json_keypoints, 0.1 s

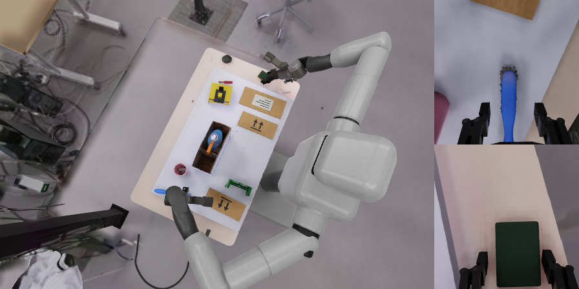R 318 -504 0, 49 -11 -87, -21 -98 0, 59. L 433 289 85, 0 -1 -100, -26 96 -1, 48. Camera 313 192 1240, 8 -17 -98, -91 -42 0
{"right": {"points": [259.3, -490.7, 103.7, 326.5, -465.2, -0.2, 309.7, -542.2, 0.0]}, "left": {"points": [433.5, 290.3, 204.9, 424.0, 322.0, 84.6, 441.9, 256.3, 85.2]}}

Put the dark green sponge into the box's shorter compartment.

{"right": {"points": [259.2, -491.8, 103.7, 325.8, -469.7, -0.2, 310.1, -540.6, 0.0]}, "left": {"points": [433.6, 290.2, 205.1, 424.0, 322.0, 84.8, 442.1, 255.9, 85.4]}}
